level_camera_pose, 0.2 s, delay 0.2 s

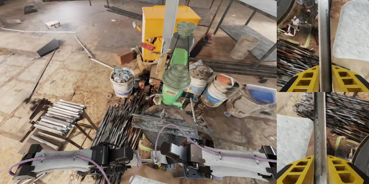R 127 747 98, -48 88 -2, -3 0 100, 18. L -35 743 92, 49 87 2, 3 0 -100, 18. Camera 870, 1 78 62, 100 -1 0
R532687274452588498497500600018 L491686273549587502503500400018

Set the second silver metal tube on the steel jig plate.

R532687274452588498497501600000 L491686273548588501502500400040
